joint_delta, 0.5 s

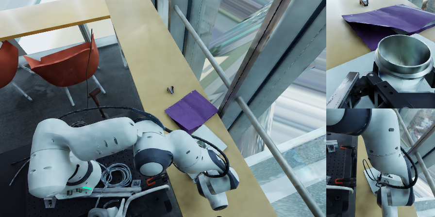R joints -7 76 -23 -80 90 89 26, 612 -25 47, 21 91 -35, 97 -22 -1, 66. Camera 290 -291 1107, 17 48 -86, 94 -33 0

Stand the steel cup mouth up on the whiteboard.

R498505504501511491498460
